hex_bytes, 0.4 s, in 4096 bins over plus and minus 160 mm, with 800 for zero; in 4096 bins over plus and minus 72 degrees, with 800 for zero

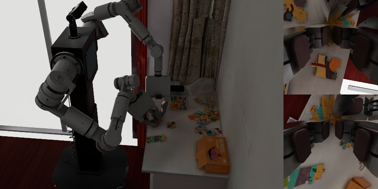R 97 1267 1535, 50 82 26, 74 -57 36, 25. L 102 1269 1579, 1 94 -33, -100 -1 -6, 19. Camera 1284, 0 56 83, 100 0 0

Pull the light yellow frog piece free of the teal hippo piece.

800800800800800800BD280A84C7B67FC7FD809CA9
